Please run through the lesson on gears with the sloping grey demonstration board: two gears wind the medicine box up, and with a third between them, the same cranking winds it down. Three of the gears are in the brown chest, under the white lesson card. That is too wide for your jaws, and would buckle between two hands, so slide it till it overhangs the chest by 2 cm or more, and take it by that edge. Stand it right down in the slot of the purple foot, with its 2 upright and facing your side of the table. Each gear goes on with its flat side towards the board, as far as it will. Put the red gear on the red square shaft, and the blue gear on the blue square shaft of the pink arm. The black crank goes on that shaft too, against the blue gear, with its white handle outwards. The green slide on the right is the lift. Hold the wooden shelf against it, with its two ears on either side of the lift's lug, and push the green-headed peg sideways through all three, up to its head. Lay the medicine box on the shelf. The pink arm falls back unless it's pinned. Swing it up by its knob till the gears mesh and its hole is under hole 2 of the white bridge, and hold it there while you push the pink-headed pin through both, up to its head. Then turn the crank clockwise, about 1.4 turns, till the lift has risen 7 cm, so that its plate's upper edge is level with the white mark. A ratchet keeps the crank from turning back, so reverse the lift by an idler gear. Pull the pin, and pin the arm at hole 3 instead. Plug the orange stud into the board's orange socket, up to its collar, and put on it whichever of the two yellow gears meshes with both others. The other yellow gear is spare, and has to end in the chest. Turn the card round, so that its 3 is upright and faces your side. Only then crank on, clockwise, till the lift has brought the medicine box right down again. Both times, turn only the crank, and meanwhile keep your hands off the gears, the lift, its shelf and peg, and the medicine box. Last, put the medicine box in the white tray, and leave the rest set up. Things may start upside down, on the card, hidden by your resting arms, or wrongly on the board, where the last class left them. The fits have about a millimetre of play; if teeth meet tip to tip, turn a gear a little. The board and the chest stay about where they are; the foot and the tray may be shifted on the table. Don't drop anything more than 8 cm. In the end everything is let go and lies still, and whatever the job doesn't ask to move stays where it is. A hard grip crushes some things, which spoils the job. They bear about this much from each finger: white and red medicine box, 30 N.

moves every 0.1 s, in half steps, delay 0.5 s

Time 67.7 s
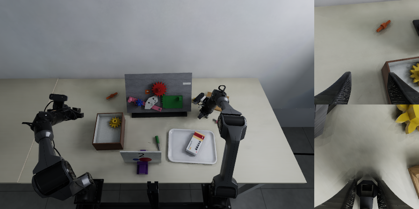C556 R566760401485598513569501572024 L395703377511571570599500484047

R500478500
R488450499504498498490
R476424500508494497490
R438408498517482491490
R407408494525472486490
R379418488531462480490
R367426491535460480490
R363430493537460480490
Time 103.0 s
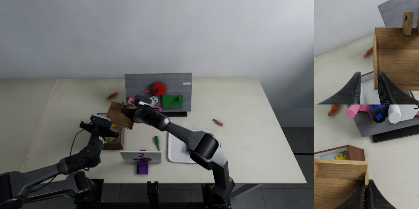C556 R465715371469584545590541486004 L435695360496539592590540487024

R502494506
R502496504
R502498504
hold
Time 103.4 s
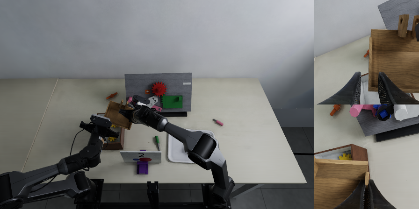C556 R465715371469584545590541486004 L435695360496539592590540487024

hold
hold
L499504508
L497508516500502500500
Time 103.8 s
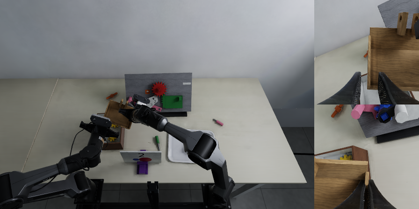C556 R465714372469583546590542486004 L435695360496539592590540487024

L498514532
L503520544500506500500
L507520546500506498500
L509518542500506498500
L508510530
L507506520
L507504510
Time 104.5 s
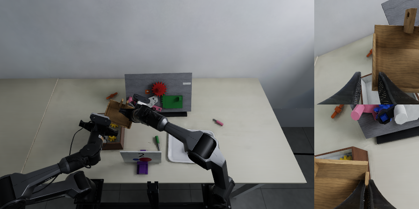C556 R465714372469583546590542486004 L433697363494539592590542488024

L506500506
L506498502
L506500502
L506498502
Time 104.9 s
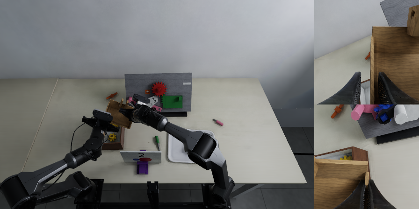C556 R465714372469583546590542486004 L433700369495540592589543486024

L506498502
L504498502
hold
hold
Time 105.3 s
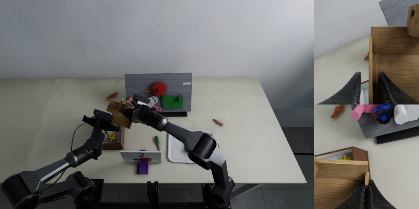C556 R465714372469583546590542486004 L433701370495540592589543486024

hold
L500498500500500500477
L500498500500500500477
L500498500500500500491
hold
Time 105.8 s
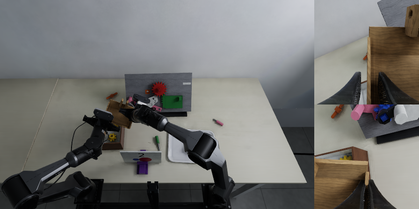C556 R465714372469583546590542486004 L434701370497540591590542485024

hold
hold
hold
hold
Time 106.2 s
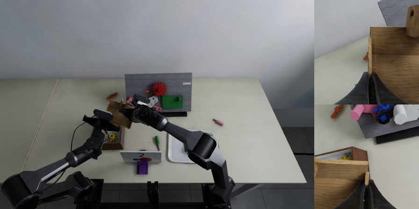C556 R465714372469583546590541486004 L434701370496540591590542485004

hold
hold
R498500500500500500514
R498500500500500500513
R500500500500498500510
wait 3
R504494494
R505486490
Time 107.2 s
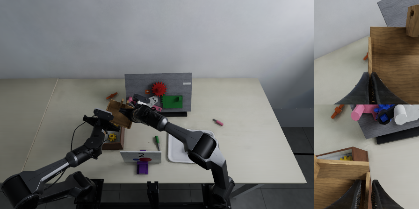C556 R465714372469583546590542486015 L434701370496540591589542485004

R517468477498500498500
R528452464496498496500
R550472461485490487500
R564500462475482480500
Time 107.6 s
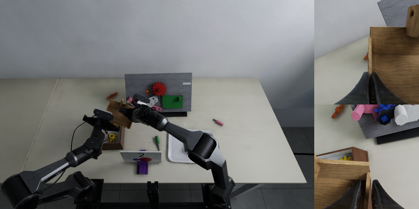C556 R465714372469583546590541487015 L434701370496540591589542485004

R578552467464474468500
R588588470458470463500
R586614472457468461500
R582636471455468461500
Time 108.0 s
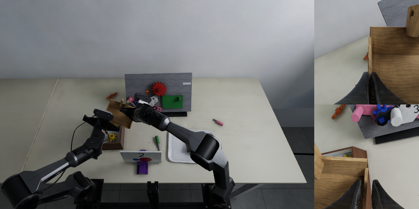C556 R468710370470584546591540487015 L434701370496540591590542485004

R574642471458470465500
R568640474462472468500
R551612479470480476500
R537584482477484481500
